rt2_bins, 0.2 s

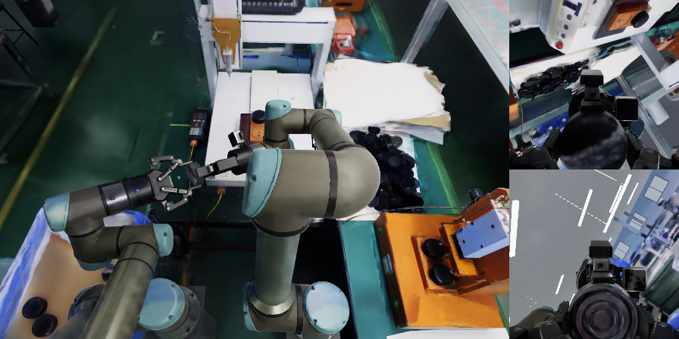R 294 131 347, -51 81 27, 33 48 -82, 62. L 291 136 350, 52 -81 -26, 79 33 51, 62. Camera -107 -27 993, 54 0 -84, 2 -100 1

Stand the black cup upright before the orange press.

0 128 128 128 128 128 128 192 128 128 128 128 128 128 172
